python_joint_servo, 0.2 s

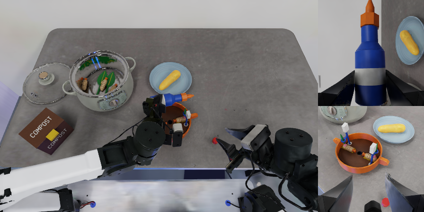R joints 21 27 40 -47 -17 -12, 178 -188 211, 63 53 -57, 65 -76 0, 40. L joints -68 79 53 8 -51 72, 274 -1 254, 93 -27 -24, -25 0 -97, 38. Camera -3 3 739, 47 0 -88, -2 -100 0
right.servo_j([0.358, 0.470, 0.701, -0.816, -0.289, -0.210])
right.gripper.move(0.040)
left.servo_j([-1.190, 1.385, 0.926, 0.146, -0.885, 1.259])
left.gripper.move(0.038)

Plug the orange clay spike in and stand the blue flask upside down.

right.servo_j([0.359, 0.470, 0.701, -0.816, -0.288, -0.208])
right.gripper.move(0.041)
left.servo_j([-1.187, 1.418, 0.984, 0.057, -0.901, 1.389])
left.gripper.move(0.000)
